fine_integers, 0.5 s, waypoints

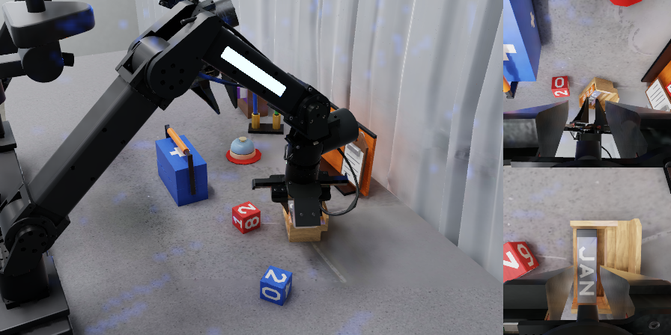R 474 -201 44, 12 24 -96, 91 -42 0, 31. L 439 23 172, 9 -59 -80, 100 4 9, 38. Camera 23 -833 611, 41 74 -53, 87 -49 0
47351,-20150,4437,-25123,-15966,-3475,3091,43919,2283,17227,18146,18364,-5060,3829

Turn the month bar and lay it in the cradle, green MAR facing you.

47330,-19987,3850,-25094,-16005,-3445,1420,43749,895,17277,18679,17784,-5429,3954
